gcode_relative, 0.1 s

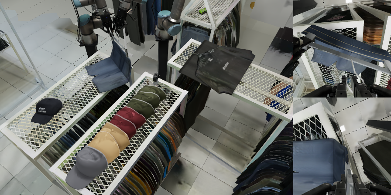R 264 -104 226, 27 19 -94, -46 89 5, 14. L 362 -47 320, 37 -37 -85, 70 71 0, 14. Camera 1815 83 1309, -63 3 -77, 8 100 -3

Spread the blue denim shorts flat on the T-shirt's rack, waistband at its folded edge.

T1 G91 G1 X-0.2 Y-0.4 Z0.5 A0.0 B-0.1 C0.0 S0.0
T2 G91 G1 X0.0 Y0.0 Z0.0 A0.0 B0.0 C0.0 S0.0
